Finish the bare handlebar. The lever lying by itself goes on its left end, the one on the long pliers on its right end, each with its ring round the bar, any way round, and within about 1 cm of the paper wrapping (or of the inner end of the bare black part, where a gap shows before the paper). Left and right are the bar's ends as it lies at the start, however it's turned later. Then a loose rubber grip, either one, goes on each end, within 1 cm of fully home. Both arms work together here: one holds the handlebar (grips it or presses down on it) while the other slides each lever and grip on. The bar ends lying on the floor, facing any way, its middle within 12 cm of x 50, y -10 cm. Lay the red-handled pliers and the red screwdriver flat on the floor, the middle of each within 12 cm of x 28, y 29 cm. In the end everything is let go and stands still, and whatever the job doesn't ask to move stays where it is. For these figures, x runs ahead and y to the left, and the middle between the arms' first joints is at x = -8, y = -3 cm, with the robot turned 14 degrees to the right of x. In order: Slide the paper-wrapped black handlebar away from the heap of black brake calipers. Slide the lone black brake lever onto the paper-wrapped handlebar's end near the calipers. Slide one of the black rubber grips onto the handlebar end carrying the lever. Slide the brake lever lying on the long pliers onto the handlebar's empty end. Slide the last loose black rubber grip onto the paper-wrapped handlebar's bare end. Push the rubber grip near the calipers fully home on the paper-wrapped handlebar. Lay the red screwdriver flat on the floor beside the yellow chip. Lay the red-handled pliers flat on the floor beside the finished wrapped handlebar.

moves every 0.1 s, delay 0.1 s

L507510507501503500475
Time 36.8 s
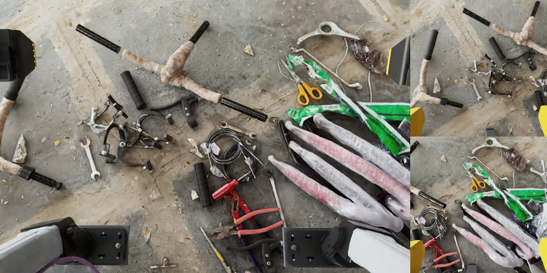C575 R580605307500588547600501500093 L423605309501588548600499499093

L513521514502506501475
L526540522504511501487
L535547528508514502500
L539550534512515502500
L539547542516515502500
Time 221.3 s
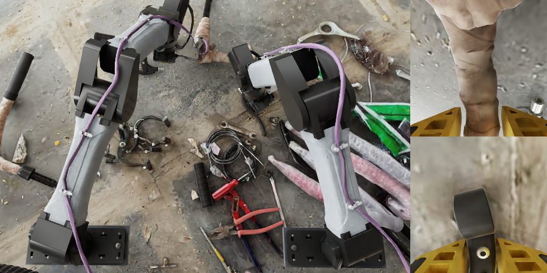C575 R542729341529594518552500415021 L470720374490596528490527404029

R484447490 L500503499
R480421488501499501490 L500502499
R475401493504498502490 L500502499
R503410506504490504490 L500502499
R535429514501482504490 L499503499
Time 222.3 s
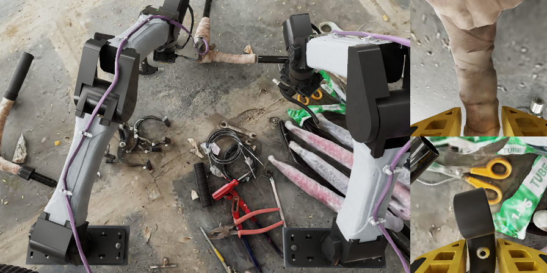C575 R567702340524596514574492433021 L470720374490596528490527404029

R542495549514458496490 L500502499
R515508539513468497490 L499502499
R495522529510479498490 L500502499
R484524519508487500490 L499502499
R482516516508492501490 L500502499
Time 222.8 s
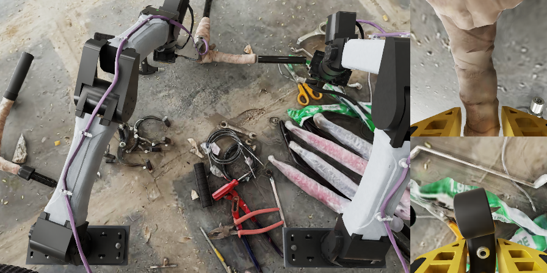C575 R582707349520594526592491462021 L470720374490596528490527404029

R486501518509495501490 L499502499
R490493520510496501490 L500502499
R492492517509497501490 L500502499
R493493515508498502490 L500502499
R493493514508498502490 L499502499
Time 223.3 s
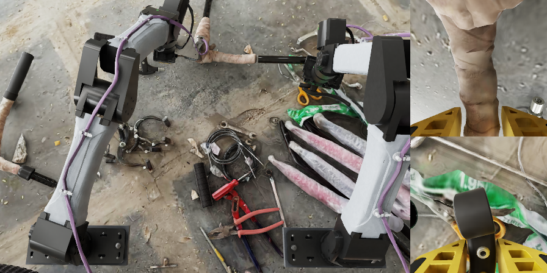C575 R580711350519594528593491466021 L470720374490596528490527404029

R493493514508498502490 L499502499
R493494512507498501490 L499502499
R495494509505498501490 L500503499
R497495507503499501490 L500503499
R499495505 L500502499
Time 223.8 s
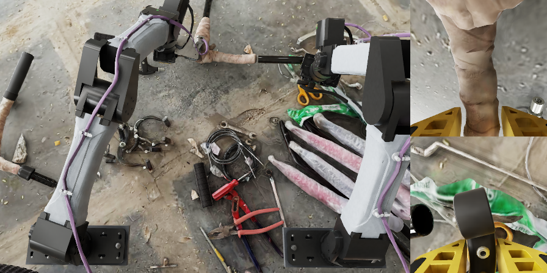C575 R578711353517593533594494467021 L470720374490596528490527404029

R501495503 L500502499
R501496502 L500502499
R501496502 L499502499
R501496502 L499502499
R501496502 L500502499
R501496502 L500502499
R501496502 L500502499
R501496502 L500502499
R501496502 L500502499
R501496502 L500502499
R501496502 L499502499
R501497502 L499502499
R501497502 L500502499
R501497502 L500502499
R500497502 L500502499
R500497501 L500502499
R500498501 L500502499
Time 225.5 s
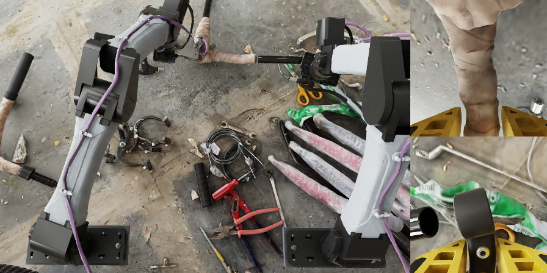C575 R577710353517593534594495467020 L470720374490596528490527404029

L500502499
L499502499
L499502499
R497500501 L500502499
R494500502 L500502499
R492500503500502500490 L500502499
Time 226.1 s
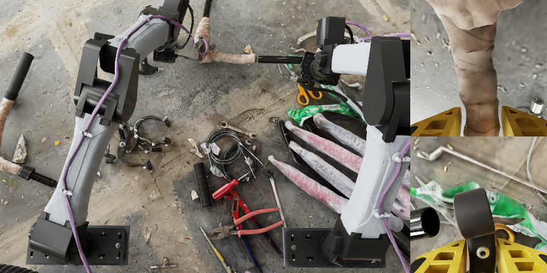C575 R577710353517593534594495467020 L470720374490596528490527404029

R492501502 L500502499
R491503501 L500502499
R491504499 L499503499
R493504499 L499502499
R494505499 L499502499
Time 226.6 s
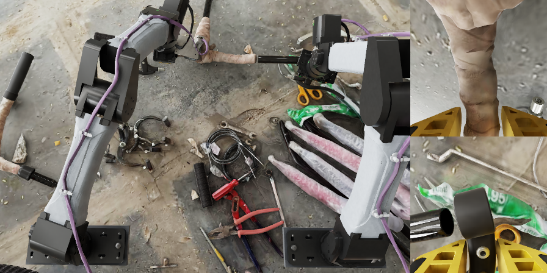C575 R575709355516593534595496468020 L470720374490596528490527404029

R497505499 L500502499
R499505499 L500502499
R499505498 L500502499
R500506498 L500502499
R500506498 L500502499
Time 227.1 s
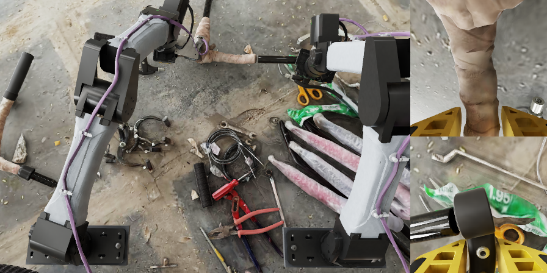C575 R574709355516592535594496467020 L470720374490596528490527404029

R500506498 L499502499
R501506497 L499502499
R501507496 L500502499
R501507496 L500502499
R501507496 L500502499
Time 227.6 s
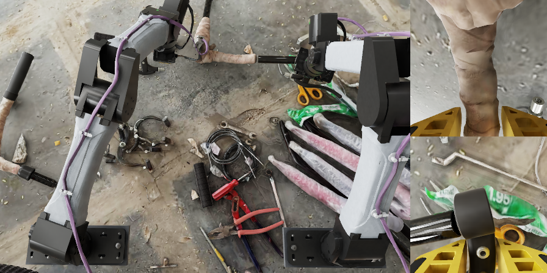C575 R574708355517592535594496466020 L470720374490596528490527404029

R500507496 L499502499
R500506496 L500502499
R500504497 L500502499
R500502499 L500502499
L499502499
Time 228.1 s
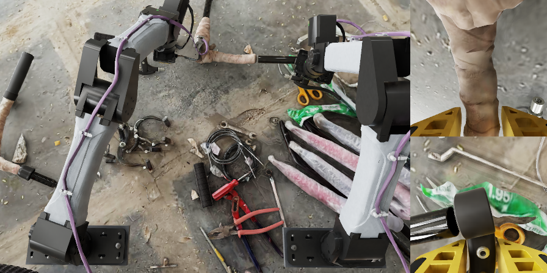C575 R574710354517593533594495466020 L470720375490596528490527404029

L499502499
L499502499
L500502499
L500502499
R500500500 L500502499
R500499501 L500502499
L500502499
L500502499
R500501500 L499502499
R500502498 L499502499
R500502498 L500503499
R500501498 L500502499
R500501498 L500502499
L500502499
R500501498 L500502499
R500501498 L499502499
L499502499
L500502499
L500502499
L500502499
L499502499
R500499502 L499502499
R500499502 L500502499
L500502499
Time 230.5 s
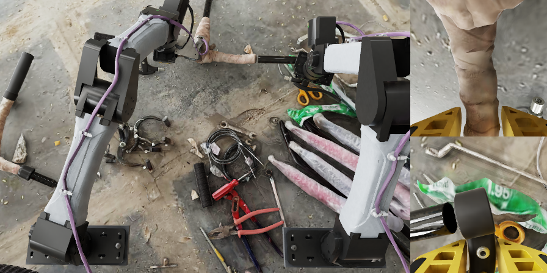C575 R574711354517593533594495466020 L470720375490596528490527404029

L500502499
L499502499
L500502499
R500498502 L499502499
R500497504 L500502499
R500497504 L500502499
R500497504 L500502499
R500498502 L499502499
R500499501 L499502499
L500503499
L500502499
L500502499
L499502499
L500502499
L500502499
L500502499
L499502499
R495499501500499500490 L499502499
R490499501500497500490 L499503499
R486499501500496500490 L500502499
R484499501500496500490 L500502499
R488499501500497500490 L500502499
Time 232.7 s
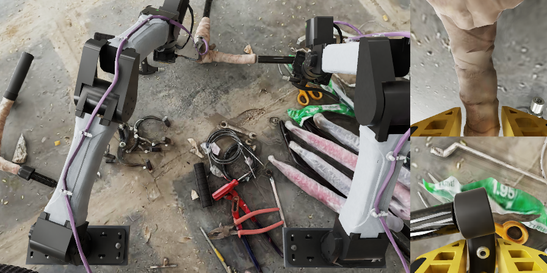C575 R572710354517592534594494467020 L470720375490596528490527404029

R490499501 L500502499
R490499501 L500502499
R490499501 L500502499
R491500501 L499502499
R491499501 L500502499
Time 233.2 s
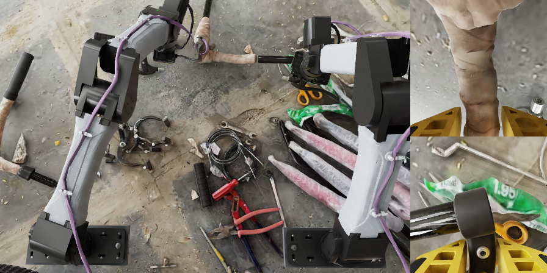C575 R572710354519592534594493467020 L470720375490596528490527404029

R492500501500498502490 L500502499
R492500501499498502490 L500502499
R492500501499498502490 L500502499
R493500501500498503490 L499502499
R493501501500498503490 L499502499
